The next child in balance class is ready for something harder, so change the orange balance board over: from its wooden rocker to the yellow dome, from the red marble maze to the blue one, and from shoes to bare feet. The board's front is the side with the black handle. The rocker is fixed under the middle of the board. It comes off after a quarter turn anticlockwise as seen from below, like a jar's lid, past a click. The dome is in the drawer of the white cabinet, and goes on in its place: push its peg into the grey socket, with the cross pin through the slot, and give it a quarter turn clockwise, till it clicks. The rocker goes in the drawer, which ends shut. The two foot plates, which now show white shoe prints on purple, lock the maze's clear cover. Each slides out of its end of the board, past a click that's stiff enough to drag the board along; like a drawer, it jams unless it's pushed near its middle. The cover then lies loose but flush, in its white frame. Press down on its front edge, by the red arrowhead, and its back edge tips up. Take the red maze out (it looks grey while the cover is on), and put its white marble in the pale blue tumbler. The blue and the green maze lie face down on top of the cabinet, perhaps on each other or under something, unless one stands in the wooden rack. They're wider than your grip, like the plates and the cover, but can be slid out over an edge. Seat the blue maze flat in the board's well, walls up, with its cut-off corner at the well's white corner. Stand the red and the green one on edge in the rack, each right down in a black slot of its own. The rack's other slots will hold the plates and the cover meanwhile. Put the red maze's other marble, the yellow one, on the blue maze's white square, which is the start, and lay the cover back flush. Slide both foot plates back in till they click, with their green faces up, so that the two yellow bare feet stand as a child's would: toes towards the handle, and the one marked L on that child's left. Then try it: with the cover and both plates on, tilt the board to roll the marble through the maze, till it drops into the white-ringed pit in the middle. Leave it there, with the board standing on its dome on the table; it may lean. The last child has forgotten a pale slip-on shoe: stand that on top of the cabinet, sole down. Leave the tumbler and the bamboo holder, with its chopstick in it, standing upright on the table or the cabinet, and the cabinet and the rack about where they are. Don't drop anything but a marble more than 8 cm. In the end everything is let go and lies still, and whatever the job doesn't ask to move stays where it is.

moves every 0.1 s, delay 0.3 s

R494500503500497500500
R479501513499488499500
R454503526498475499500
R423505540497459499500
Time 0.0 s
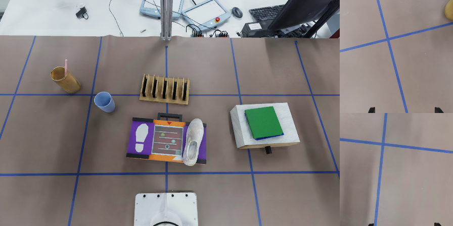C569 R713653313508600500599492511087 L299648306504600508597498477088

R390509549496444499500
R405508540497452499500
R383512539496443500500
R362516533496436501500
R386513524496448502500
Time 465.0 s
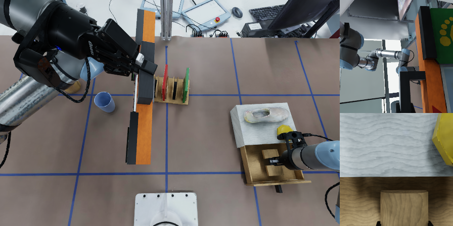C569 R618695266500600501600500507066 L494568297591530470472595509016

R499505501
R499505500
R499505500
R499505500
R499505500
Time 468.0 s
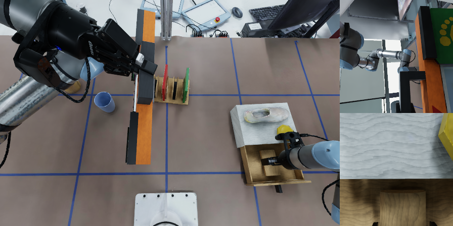C569 R618697266500600500600500507076 L494568297591530470472595509016

R500479481509500501500
R500483480509500501500
R500486480510500501500
R500487479510500501500
R500488479510500501500
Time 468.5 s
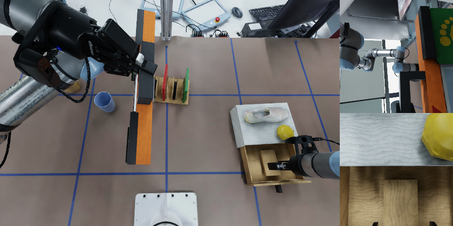C569 R618687263500600506600500507076 L494568297591530470472595509016

R500489478510500501500
R500489478510500501500
R500490478510500501500
R500490478511500501500
R500491482509500501500
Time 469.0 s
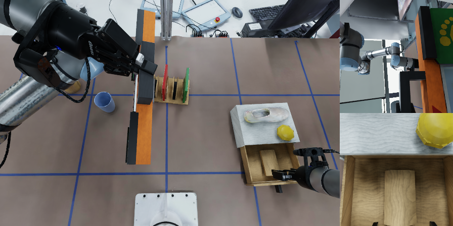C569 R619683257499599517600500507076 L494568297591530470472595509016

R500493481509500501500
R500495480509500501500
R500497479509500501500
R500498477510500501500
R500499482508500501500
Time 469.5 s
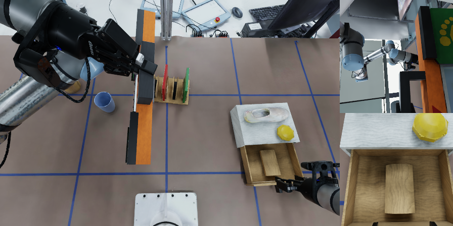C569 R619680250498596528600500506076 L494568297591530470472595509016

R500505485506500501500
R500510488504500501500
R500515489
R501520490
R500522490
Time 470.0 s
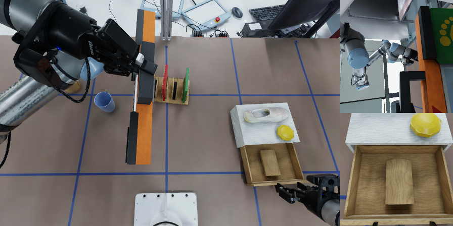C569 R619680244498593536600500506076 L494568297591530470472595509016

R500524490
R500521492
R500521494
R500522496
R500521498
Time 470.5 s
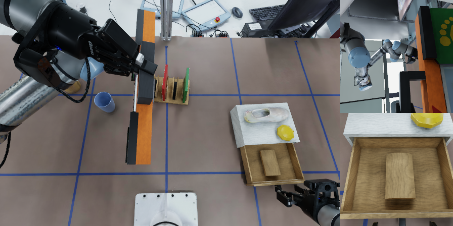C569 R620685241497593537600500506076 L494568297591530470472595509016

R500516505
R499511511
R499507517
R499505521
R499503520
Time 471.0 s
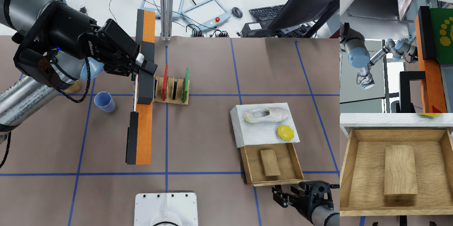C569 R620690240497593537600500506076 L494568297591530470472595509016

R499502521
R498502521
R498502522
R498501523
R498501522
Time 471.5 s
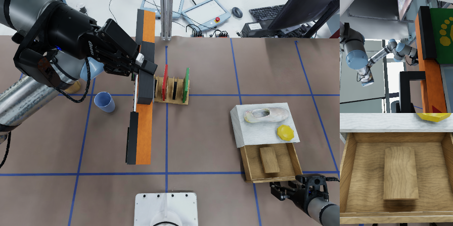C569 R619692246497593537600500506076 L494568297591530470472595509016

R499501523
R499501523
R498501524
R498501524
R498501522
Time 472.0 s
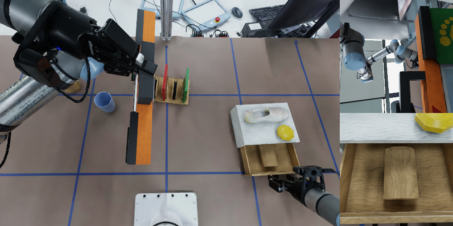C569 R619692253497593537600500506076 L494568297591530470472595509016

R498501522
R498501523
R498501524
R498501525
R498501523
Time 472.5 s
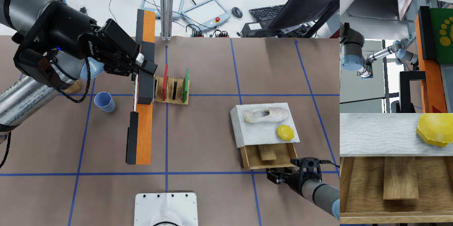C569 R618692260497593537600500506076 L494568297591530470472595509016

R498501523
R498502523
R498502524
R498502524
R499501522
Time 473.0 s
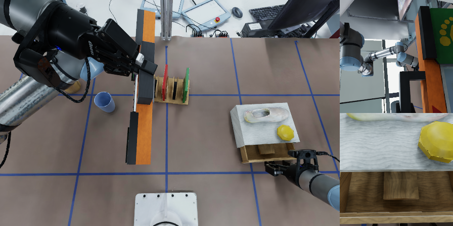C569 R618692267497593537600500506076 L494568297591530470472595509016

R499501523
R499501523
R498501524
R498501524
R498501522
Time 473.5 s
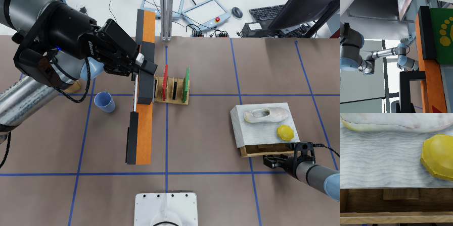C569 R617692273497593537600500506076 L494568297591530470472595509016

R499501519
R499501516
R499501515
R499501511
R499501507
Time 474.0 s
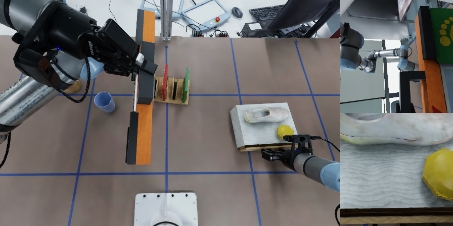C569 R617692279497593537600500506076 L494568297591530470472595509016

R500501504
R500501502
R500481492
R501461481
R501438477500500500511
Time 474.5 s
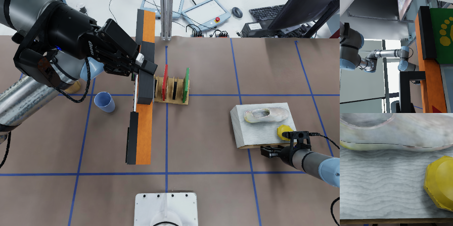C569 R617692283497593537600500506076 L494568297591530470472595509016

R501422476500500500511
R501435483500500500511
R500454490500500500511
R500473494
R500487497
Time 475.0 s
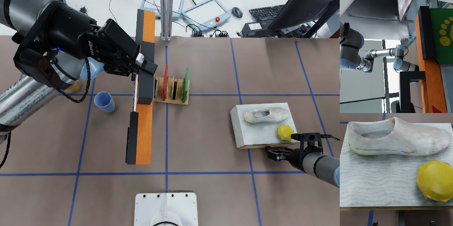C569 R617680278497593537600500506080 L494568297591530470472595509016

R500494499
R500498499
hold
hold
hold
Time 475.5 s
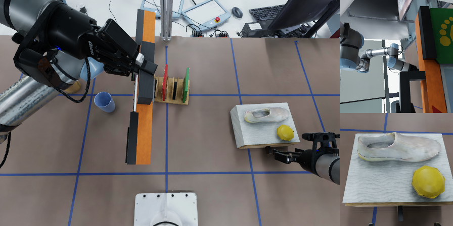C569 R617671276497593537600500506087 L494568297591530470472595509016

hold
R502502502499500499500
R507505505497501498500
R514508509493503496500
R521511515489506495500
R527511520485509494500
R530508525482512495500
R529501529480514498500
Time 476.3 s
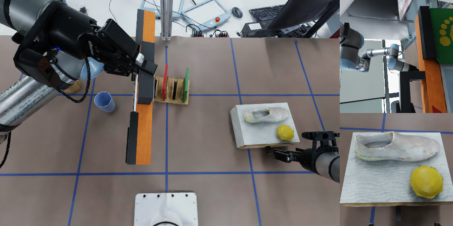C569 R619671277499594535600499505087 L494568297591530470472595509016

R526493532479515501500
R520485533480516505500
R515478533482515508500
R509476530485514509500
R505478524489511508500
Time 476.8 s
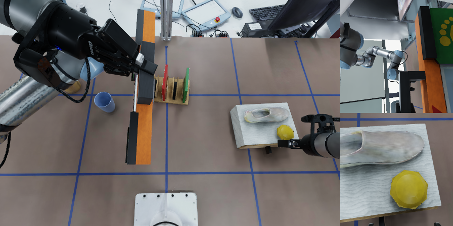C569 R627674283507598519600494495087 L494568297591530470472595509016

R503484516493507506500
R501490510496504503500
R501494505498502502500
R500497503
R500499502
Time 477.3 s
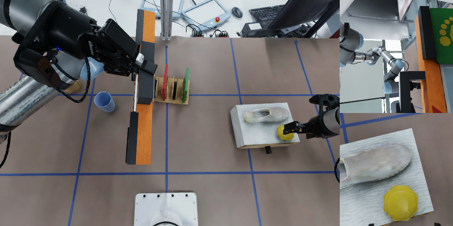C569 R630668292501600502598499482087 L494568297591530470472595509016

hold
hold
hold
hold
R501505503
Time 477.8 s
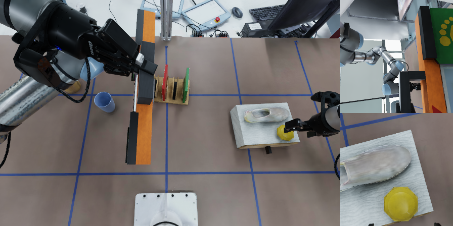C569 R630666293500600500598500480087 L494568297591530470472595509016

R501511505
R501514507
R501518508
R501520508
R501519508
R500521507
R500522505
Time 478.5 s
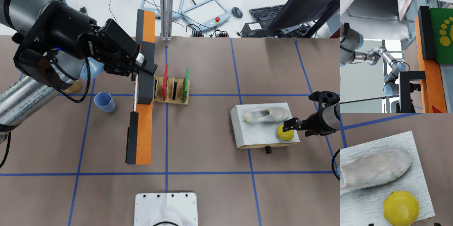C569 R631669295500600500598500480087 L494568297591530470472595509016

R500521504
R500522502
R500523501
R499522500
R499517500
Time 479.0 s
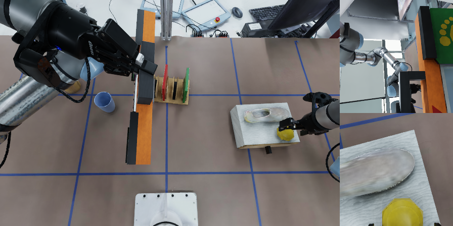C569 R631676297500600500598500480087 L494568297591530470472595509016

R499511500
R499506500500500500460
R499503499500500500460
R500501499500500500460
R500501499
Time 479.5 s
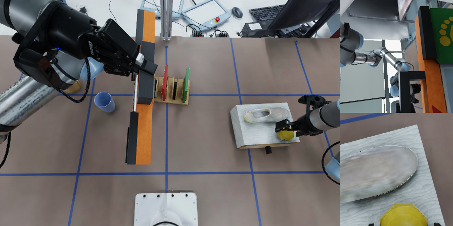C569 R631681297500600500598500480087 L494568297591530470472595509016

R500500499500500500460
R500500499500500500460
R500500499500500500460
R500500499500500500460
hold
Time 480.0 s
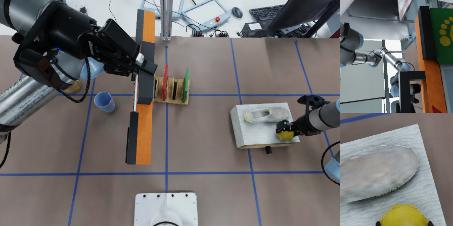C569 R631681297500600501598501480068 L494568297591530470472595509016

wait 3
R500480499
R500460499
R500441500
R501428500
R501421500
R500418499
R500436499
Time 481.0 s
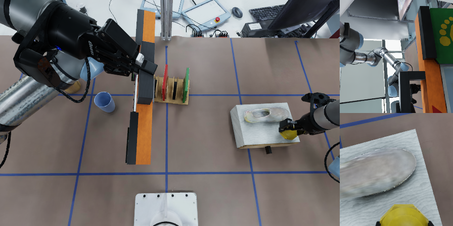C569 R631674297500600501598500480068 L494568297591530470472595509016

R500455499
R499474499
R500486499
R500493500
R500496500
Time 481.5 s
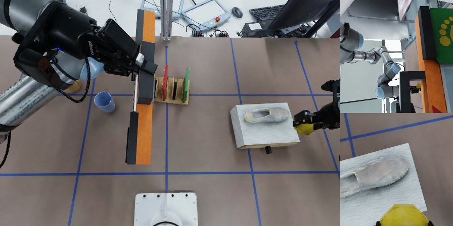C569 R631654297500600500598500480068 L494568297591530470472595509016

R499498500
hold
hold
hold
hold
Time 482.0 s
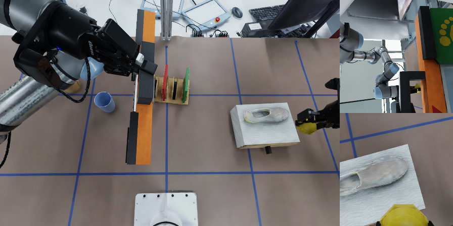C569 R631652297500600501598501480068 L494568297591530470472595509016

hold
R499501501
R495501505501498501490
R489502511503495502490
R481503518505491504490
R471504526508487506490
R461504533510484508490
R451504538513480510490
R442502543515477512490
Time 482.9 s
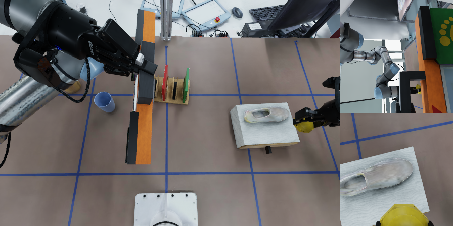C569 R628652299498600503599503484068 L494568297591530470472595509016

R432500545518475514490
R423497546520472515490
R415493546522471517490
R408488544523469518490
R402483540525468520490
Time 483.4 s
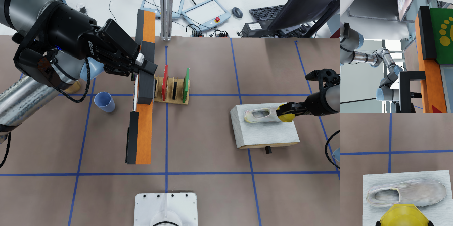C569 R613653310485598514599515506068 L494568297591530470472595509016

R398478535526467521490
R395472529528467523490
R393466522529467524490
R394460514530467526490
R396455506530468527490
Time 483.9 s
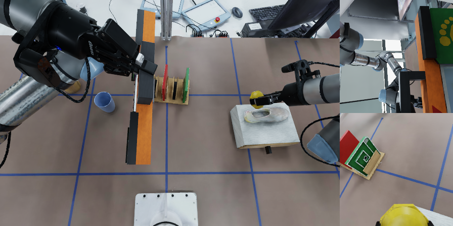C569 R584649323459587528587528542068 L494568297591530470472595509016

R401451498531469528490
R406447491531471529490
R414445484530472530490
R422443478529474530490
R430443473528476530490
